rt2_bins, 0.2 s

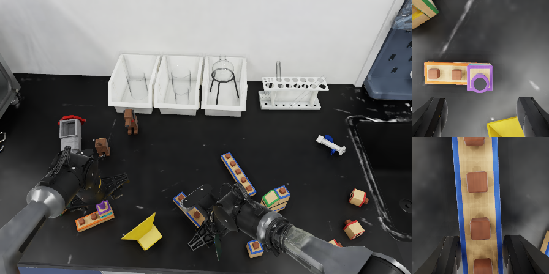R 304 27 44, 20 20 -96, 71 -70 0, 31. L 339 302 110, 23 13 -96, 52 -86 1, 55. Camera -1 24 766, 65 3 -76, 5 -100 0

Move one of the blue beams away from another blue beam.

0 128 128 126 127 128 130 255 128 128 128 128 128 128 111
